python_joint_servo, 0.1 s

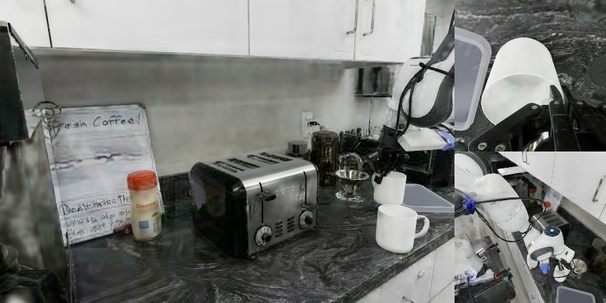R joints -63 26 25 -133 -30 171 11, 490 -310 106, 26 -9 -96, 42 91 3, 6. Camera 143 516 375, 78 -59 -21, -61 -79 -3
arm.servo_j([-1.092, 0.454, 0.429, -2.323, -0.519, 2.989, 0.190])
arm.gripper.move(0.006)

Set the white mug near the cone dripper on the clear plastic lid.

arm.servo_j([-1.227, 0.386, 0.504, -2.341, -0.451, 2.917, 0.094])
arm.gripper.move(0.000)
